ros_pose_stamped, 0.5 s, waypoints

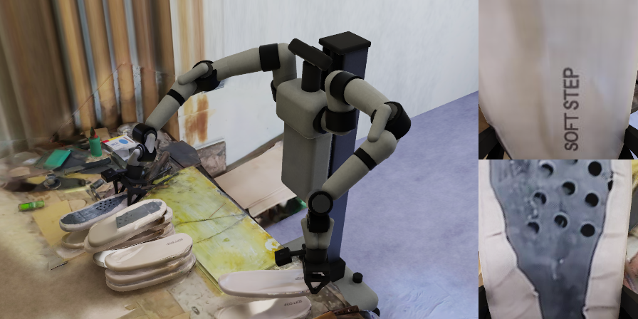R 623 -203 82, 44 7 -90, 15 -99 0, 76. L 319 429 102, 0 -1 -100, -51 -86 0, 73. Base. Camera 1058 1250 1250, -43 -70 -56, -85 52 0
right_pose: {position: {x: 0.6232, y: -0.2033, z: 0.0818}, orientation: {x: -0.971, y: -0.072, z: -0.227, w: 0.019}}
right_gripper: {position: 0.0761}
left_pose: {position: {x: 0.3191, y: 0.4287, z: 0.1015}, orientation: {x: 0.964, y: -0.267, z: 0.003, w: 0.003}}
left_gripper: {position: 0.0727}
base: {forward: 0.0000, left: 0.0000, turn_left: 0.000}

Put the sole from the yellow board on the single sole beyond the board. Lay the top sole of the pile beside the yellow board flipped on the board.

right_pose: {position: {x: 0.6258, y: -0.1993, z: 0.0490}, orientation: {x: -0.973, y: -0.078, z: -0.215, w: 0.017}}
right_gripper: {position: 0.0355}
left_gripper: {position: 0.0319}
